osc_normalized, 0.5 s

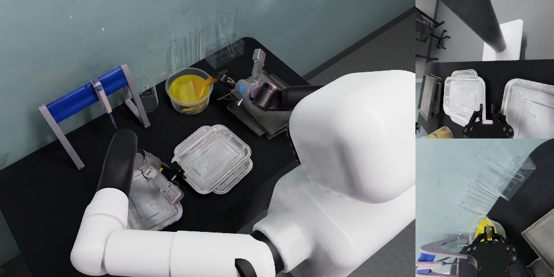R 645 -166 119, 92 10 -38, -27 -54 -80, 12. L 387 166 70, -18 -47 -87, -14 88 -45, 25. Camera -82 375 1103, 44 -31 -84, -57 -82 0

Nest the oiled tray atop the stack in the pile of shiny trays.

[0.088, 0.000, 0.126, -0.066, 0.006, 0.191, 1.00, 0.000, 0.000, 0.000, 0.000, 0.000, 0.000, 0.24]
